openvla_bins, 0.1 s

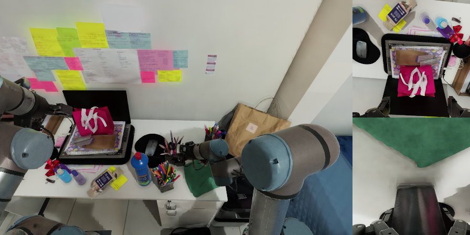R 1 203 1007, -61 25 75, -46 66 -59, 77. L -436 -9 681, -5 20 98, -100 5 -6, 88. Camera 947, 2 -66 -75

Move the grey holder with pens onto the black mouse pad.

128 128 128 127 128 128 107 128 128 128 128 128 128 255
